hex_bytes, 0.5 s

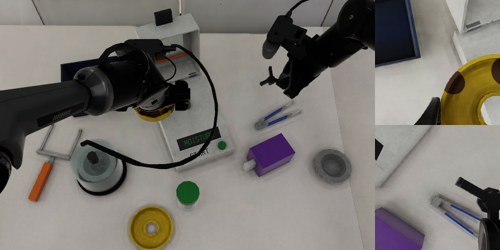R 191 572 417, -29 94 16, 49 0 87, 6. L -70 582 382, -1 90 44, 100 0 1, 86. Camera 713, 0 87 49, 100 0 0

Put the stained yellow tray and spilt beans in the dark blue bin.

800800800800800800FFF8B94E381784F80074E33F
